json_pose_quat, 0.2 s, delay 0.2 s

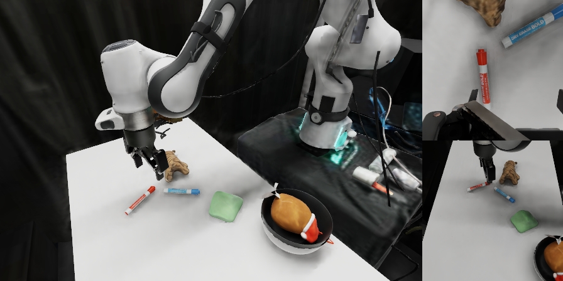R 631 -112 130, 1 -1 -100, -39 92 -1, 84. Camera 704 366 538, -42 -71 -56, -85 53 -3
{"arm": {"position": [0.631, -0.112, 0.130], "rotation": [0.006, -0.197, 0.980, -0.005], "gripper": 0.084}}

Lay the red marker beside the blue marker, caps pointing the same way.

{"arm": {"position": [0.674, -0.142, 0.092], "rotation": [-0.002, -0.240, 0.971, 0.002], "gripper": 0.083}}
